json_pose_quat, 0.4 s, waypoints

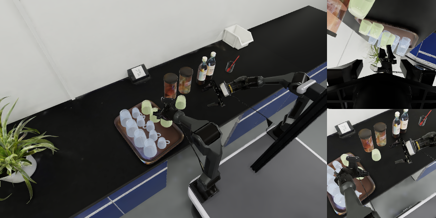R 357 22 197, 33 87 -37, -90 17 -40, 84. L 413 257 121, 44 -27 -86, 60 79 6, 58. Camera -121 618 1002, 53 -33 -78, -53 -85 0
{"right": {"position": [0.357, 0.022, 0.197], "rotation": [0.522, -0.607, 0.561, 0.212], "gripper": 0.084}, "left": {"position": [0.413, 0.257, 0.121], "rotation": [0.260, 0.316, 0.911, -0.056], "gripper": 0.058}}

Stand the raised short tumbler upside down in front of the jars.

{"right": {"position": [0.319, 0.021, 0.202], "rotation": [0.530, -0.627, 0.526, 0.224], "gripper": 0.085}, "left": {"position": [0.342, 0.156, 0.192], "rotation": [0.279, 0.547, 0.789, -0.017], "gripper": 0.018}}
